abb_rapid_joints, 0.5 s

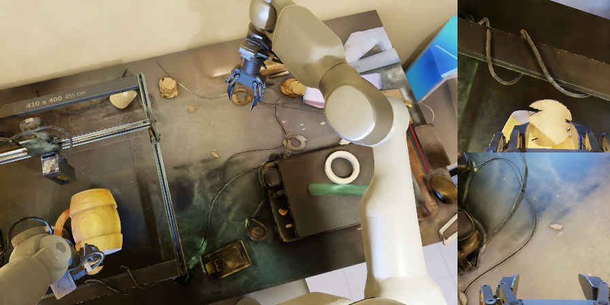R joints 41 76 -117 34 68 39 -87, 604 -150 197, -26 26 -93, 71 71 1, 68. L joints 86 61 -16 -124 15 -23 14, 308 357 180, 0 1 -100, -26 97 1, 48. Camera 173 29 1163, 29 -10 -95, -31 -95 0
T_ROB_R: MoveAbsJ [40.7,76.4,-116.8,34.3,67.7,38.8,-87.3], vmax, fine, tool0;
T_ROB_R: g_MoveTo 68.1;
T_ROB_L: MoveAbsJ [86.2,60.6,-15.6,-124.1,14.9,-23.5,13.7], vmax, fine, tool0;
T_ROB_L: g_MoveTo 47.7;

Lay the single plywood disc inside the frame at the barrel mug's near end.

T_ROB_R: g_MoveTo 68.9;
T_ROB_L: MoveAbsJ [97.0,56.0,-17.3,-123.1,28.9,-16.2,11.4], vmax, fine, tool0;
T_ROB_L: g_MoveTo 40.7;
